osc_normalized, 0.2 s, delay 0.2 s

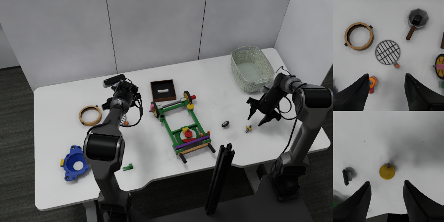R 264 -293 68, -3 31 -95, -65 -73 -22, 42. L 361 239 188, 44 14 -89, 22 -97 -5, 46. Camera -433 230 1231, 57 -12 -81, -21 -98 0

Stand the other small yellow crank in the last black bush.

[-0.008, 0.048, -0.118, 0.013, 0.004, -0.016, 0.14, 0.003, -0.001, 0.002, 0.000, 0.000, 0.000, 0.05]
